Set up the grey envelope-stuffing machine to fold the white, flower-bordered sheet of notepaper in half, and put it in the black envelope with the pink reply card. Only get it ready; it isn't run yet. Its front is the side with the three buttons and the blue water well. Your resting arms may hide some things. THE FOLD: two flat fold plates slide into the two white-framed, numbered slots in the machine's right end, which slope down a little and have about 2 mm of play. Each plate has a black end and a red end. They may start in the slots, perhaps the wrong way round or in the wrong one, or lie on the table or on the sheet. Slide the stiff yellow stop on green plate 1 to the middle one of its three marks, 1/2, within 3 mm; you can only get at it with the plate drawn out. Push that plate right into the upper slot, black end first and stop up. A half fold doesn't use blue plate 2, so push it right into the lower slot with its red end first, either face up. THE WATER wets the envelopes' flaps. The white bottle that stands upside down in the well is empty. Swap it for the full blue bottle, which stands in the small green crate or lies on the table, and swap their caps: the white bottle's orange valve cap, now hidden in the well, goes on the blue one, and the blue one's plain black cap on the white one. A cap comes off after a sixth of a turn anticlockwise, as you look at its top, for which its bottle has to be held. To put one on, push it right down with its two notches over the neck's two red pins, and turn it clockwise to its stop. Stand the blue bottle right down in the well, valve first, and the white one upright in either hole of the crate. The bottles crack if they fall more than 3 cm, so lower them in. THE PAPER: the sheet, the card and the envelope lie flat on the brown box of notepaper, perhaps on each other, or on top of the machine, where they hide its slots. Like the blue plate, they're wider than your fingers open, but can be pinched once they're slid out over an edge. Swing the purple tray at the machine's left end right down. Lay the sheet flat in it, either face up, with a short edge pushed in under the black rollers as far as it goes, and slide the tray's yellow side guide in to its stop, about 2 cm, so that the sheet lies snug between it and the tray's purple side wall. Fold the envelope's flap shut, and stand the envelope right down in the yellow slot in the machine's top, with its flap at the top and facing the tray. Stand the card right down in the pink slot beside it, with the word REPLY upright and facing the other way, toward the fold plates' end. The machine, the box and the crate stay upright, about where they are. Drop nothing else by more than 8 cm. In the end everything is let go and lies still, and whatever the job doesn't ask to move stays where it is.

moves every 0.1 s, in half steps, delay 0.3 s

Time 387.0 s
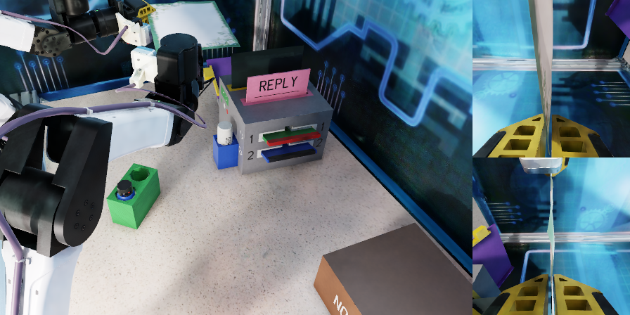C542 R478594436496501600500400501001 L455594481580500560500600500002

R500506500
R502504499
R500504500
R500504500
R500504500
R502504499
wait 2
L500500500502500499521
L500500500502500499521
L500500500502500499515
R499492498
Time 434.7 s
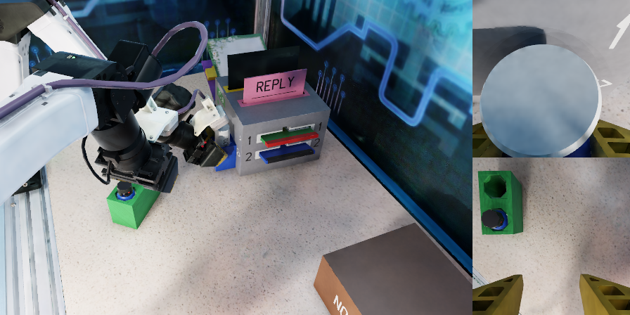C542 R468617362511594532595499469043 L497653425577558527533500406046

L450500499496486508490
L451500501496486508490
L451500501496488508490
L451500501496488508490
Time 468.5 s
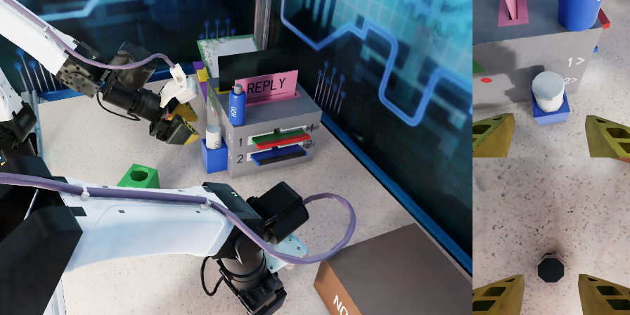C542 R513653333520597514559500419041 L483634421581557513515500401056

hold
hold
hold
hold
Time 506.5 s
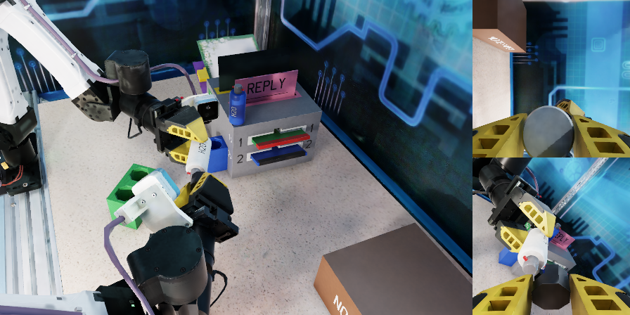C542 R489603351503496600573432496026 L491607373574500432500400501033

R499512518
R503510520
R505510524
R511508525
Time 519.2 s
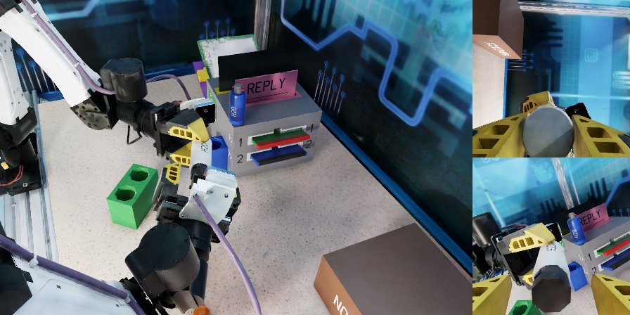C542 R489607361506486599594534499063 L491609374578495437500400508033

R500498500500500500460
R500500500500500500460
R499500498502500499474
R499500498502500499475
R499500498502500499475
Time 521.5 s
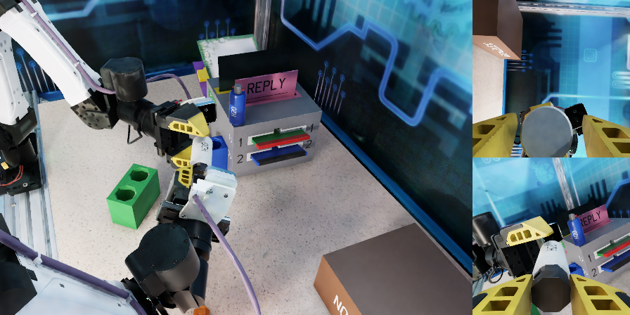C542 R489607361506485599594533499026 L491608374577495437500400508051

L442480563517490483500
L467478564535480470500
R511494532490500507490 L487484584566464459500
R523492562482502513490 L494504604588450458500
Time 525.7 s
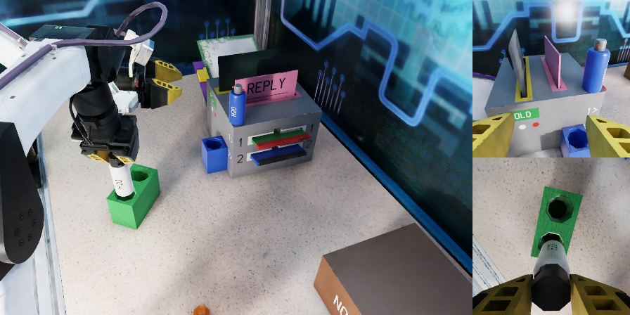C542 R450625382502598521600500492026 L475614433599509510510500401056

R500504510505500504490
R500510510505500504490
R500518510505500504490
R499514508505502504490
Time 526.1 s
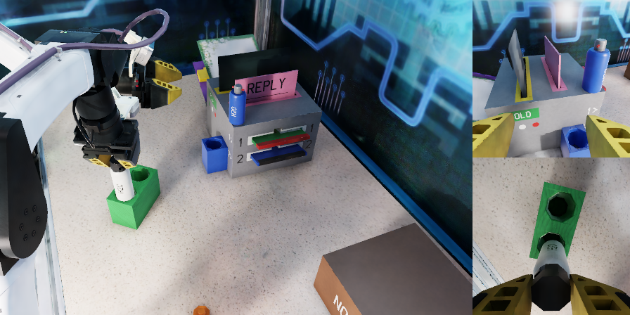C542 R450626382502598519600500492026 L475614433599509510510500401056

R498518504
R498524504
R498526504
R496532505
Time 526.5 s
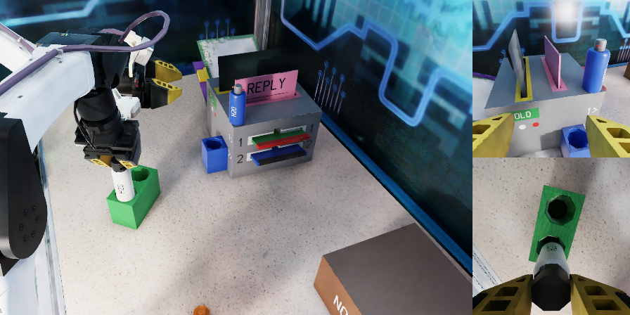C542 R450627382502598521600500492026 L475614433599509510510500401056

R496538505
R498540507
R498538507
R498538507496500505490
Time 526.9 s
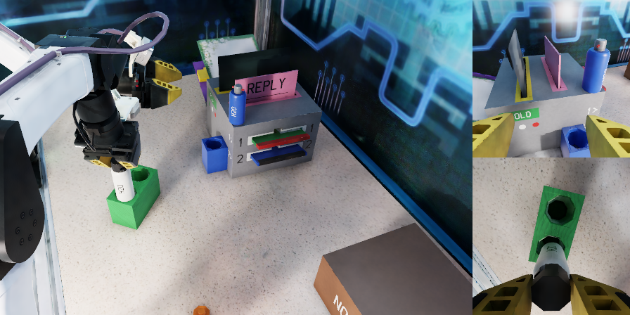C542 R450627382502597522600499492026 L475614433599509510510500401056

R498538507496500505490
R498538507496500505490
R498538507496502505490
R498538507496502505490
R498538507496502505490
R498538507496502505490
R498538507496502505490
R498538507496502505490
R498538507496502505490
R498538507496502505490
R498538507496502505490
R499534508496500505490
R502530509496502505490
R504526509496502505490
R505524511496502505490
R499524513496502505490
R496524515496500505490
R491524512496500505490
R487524509496500505490
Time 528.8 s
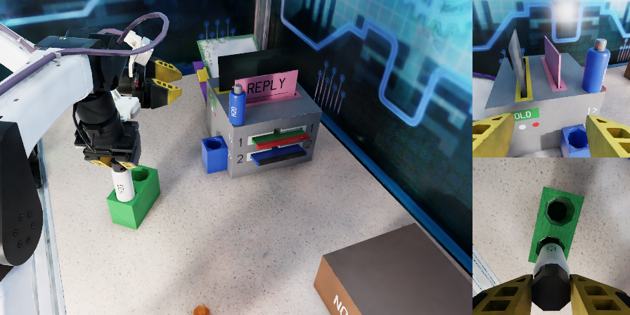C542 R450627382502597523600500492026 L475614433599509510510500401057

R489524505496502505490
R490524500496502505490
R493524498496502505490
R498524494496502505490
R502524496496502505490
R506524498496502505490
R504524502496500505490
R503524508496500505490
R500528507496500505490
R499534506496502505490
R496538505496502505490
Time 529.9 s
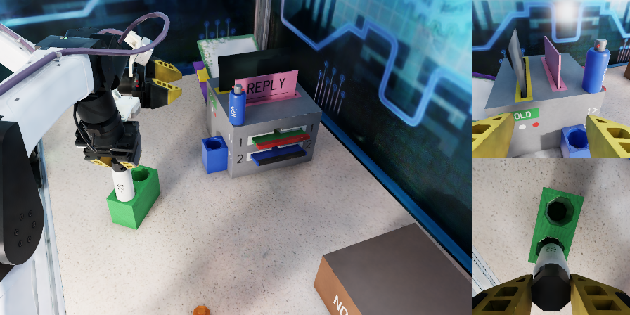C542 R450627382502597523600500493026 L475614433599509510510500401057

R494544505496502505490
R494544505496502505490
R496542505496502505490
R496542505496502505490
R496544505496502505490
R496544505495502506490
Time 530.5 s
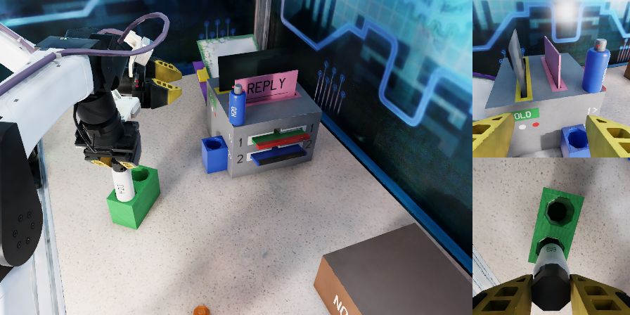C542 R450627382502597524600500493026 L475614433599509510510500401057

R496542505494502505490
R496544505494502505490
R496544505494502505490
R498542507494502505490
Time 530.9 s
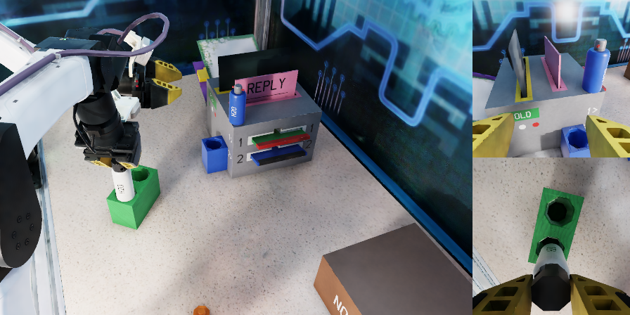C542 R450627382502597524600500493026 L475614433599509510510500401057

R496544505494502505490
R496544505494502505490
R498542507494502505490
R499544506494502505490
R500500500500500500490
hold
hold
hold
hold
R500500500
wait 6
R500488503497502502490
R499476506494502505490
R499476506495502506490
R496478501
R494484492
R495486494
R496484498
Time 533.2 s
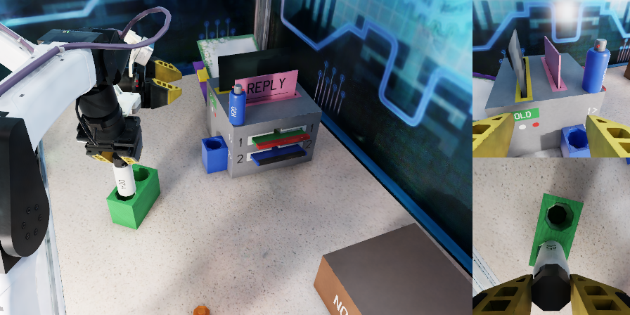C542 R450626384502598522600500493026 L475614433599509510510500401057

R496484501
R497484502
R498488501
R500492500
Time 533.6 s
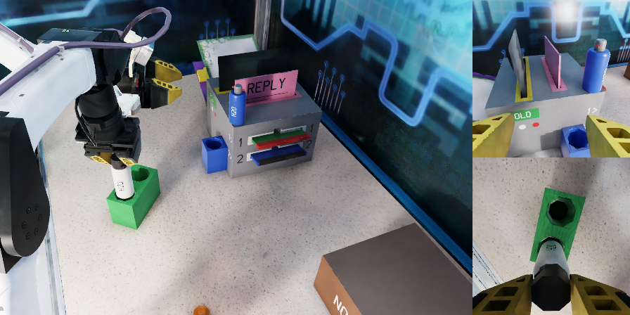C542 R450626383500598520600501493026 L475614433599509510510500401057

R502496499
R500496500
R500496500
R500496500
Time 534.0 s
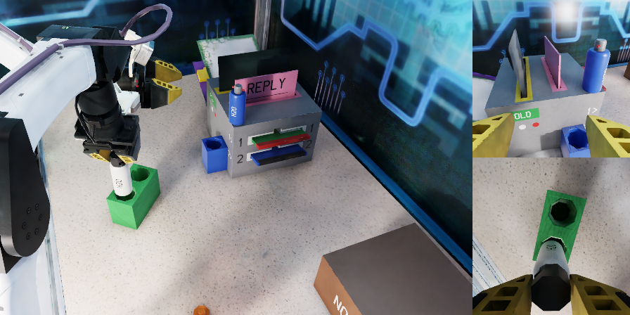C542 R450625383499598521600502492026 L475614433599509510510500401057

R500496500
R500496500
R500496500
R500496500
R500496500
R500496500
R500506497504500495490
R499516496505500494490
R501518494504500495490
R504510499505502494490
R505500506508500494490
R504500505506500495490
R502500503504500495490
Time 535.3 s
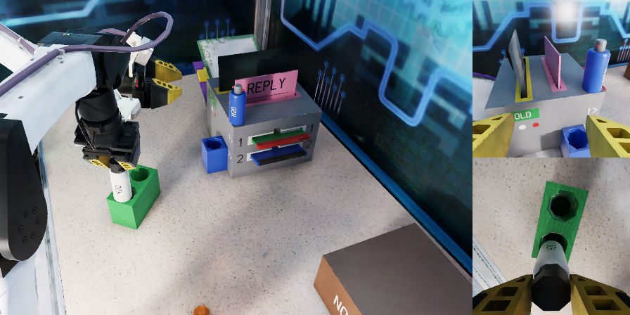C542 R450627382499598520600503492026 L475614433599509510510500401057

R502506503504500495490
R501514502504500495490
R501512502
R503518500
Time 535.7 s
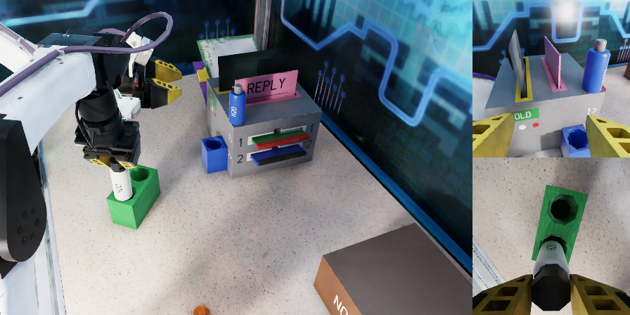C542 R450627382499598522600502492026 L475614433599509510510500401057

R501524502
R502526499
R500532497
R502538499495500496490
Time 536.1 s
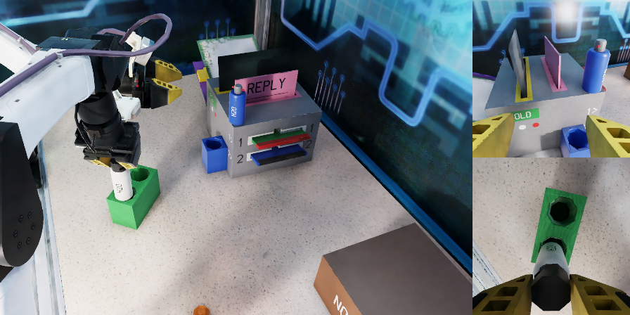C542 R450627383500597525600502491026 L475614433599509510510500401057

R502540499493500498490
R502540499493500498490
R502540499490500497490
R502540499490500497490
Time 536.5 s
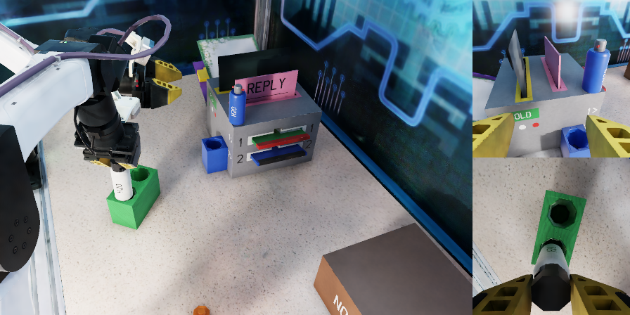C542 R450627383500596527600502492026 L475614433599509510510500401057

R502540499490500497490
R502540499490500497490
R502538499490500497490
R502538499490500497490
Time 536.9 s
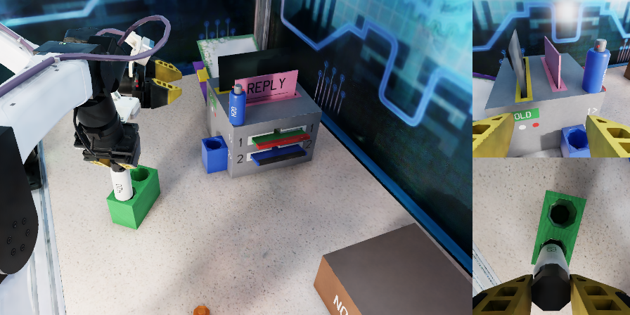C542 R450627382500596527600502491026 L475614433599509510510500401057

R502538499490500497490
R502538499490500497490
R502538499490500497490
R502538499490500497490
R502538499490500497490
R502538499490498497490
R503534500490498497490
R506530501490500497490
R507526502490500497490
R510522503490498497490
R505524506490498497490
R502522509490498497490
R498522507490500497490
R494522505490500497490
R493516498493498498490
R494510492
R500510490
R503510488
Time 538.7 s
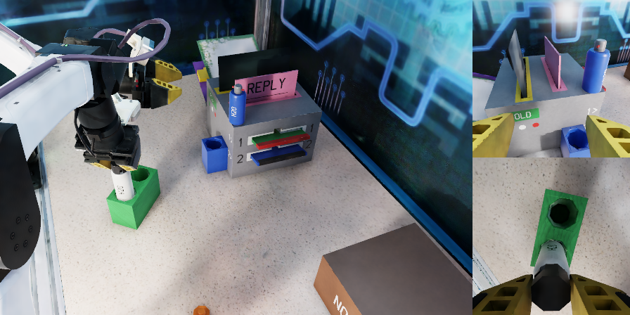C542 R449629383501597525600501491026 L475614433599509510510500401057

R507506492
R512502496
R511500502
R509500506
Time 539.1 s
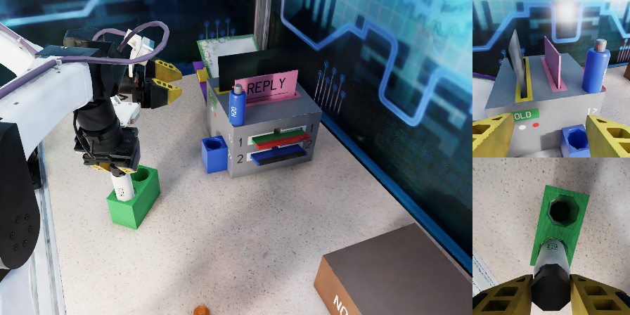C542 R449630382501597524600501491026 L475614433599509510510500401057

R506506505
R504510505
R500514503
R498520501
R500520503
R501516502
R502510503
R502510503
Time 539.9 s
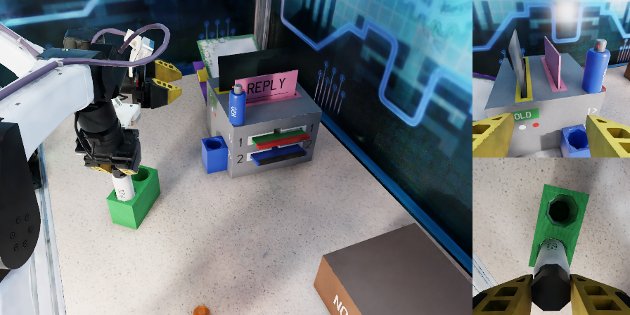C542 R450631382501597524600501491026 L475614433599509510510500401057

R502508503
R501508502
R501508502
R501508502
R501508502
R501508502
R501508502
R501504502
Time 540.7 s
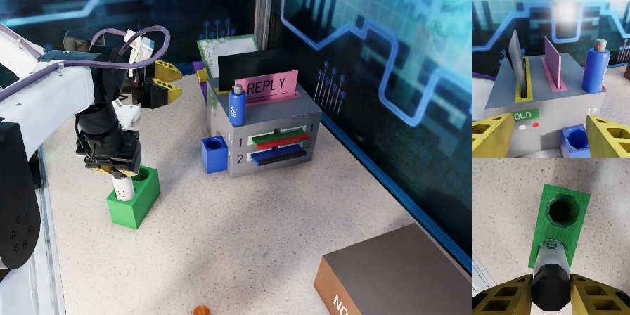C542 R450632382501597524600501492026 L475614433599509510510500401057

hold
hold
hold
R500510500
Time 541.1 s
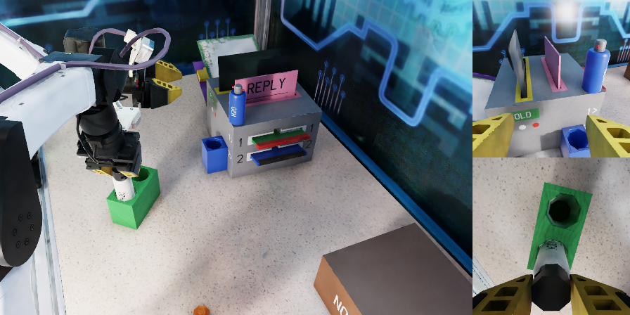C542 R450633382501597523600501492026 L475614433599509510510500401057

R500522500
R500534500
R500540500
R500536503
R500532503
R500528503
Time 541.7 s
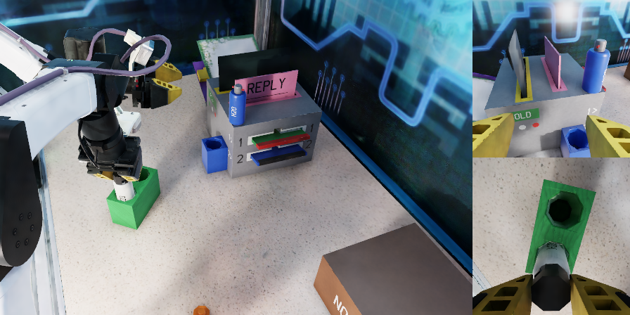C542 R450637382501597523600501492026 L475614433599509510510500401057

R500518500
R500518500
R500518500
R500520500
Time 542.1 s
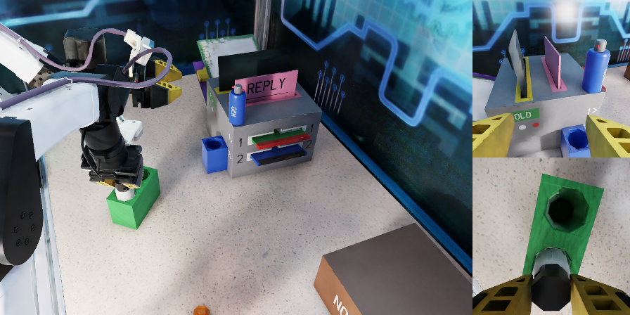C542 R450641382501597523600501492026 L475614433599509510510500401057

R500522500
R500518500
R500512500
R500506500
